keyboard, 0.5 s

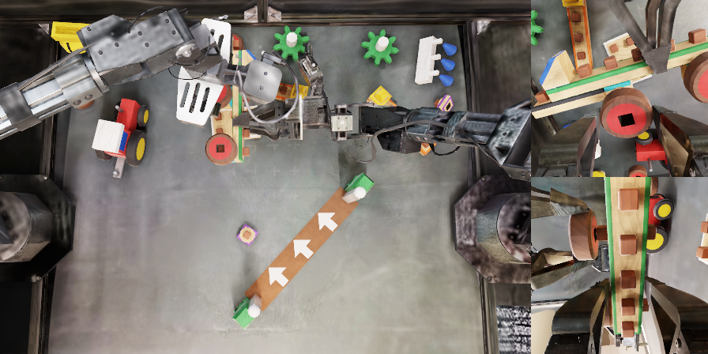R -46 733 183, -100 8 -2, 8 100 -1, 31. L -86 691 226, 9 100 0, -24 2 -97, 51. Camera 861, 0 99 12, 100 1 0

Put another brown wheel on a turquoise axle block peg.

R> x31 L> d3 f2 w2 q1 x41
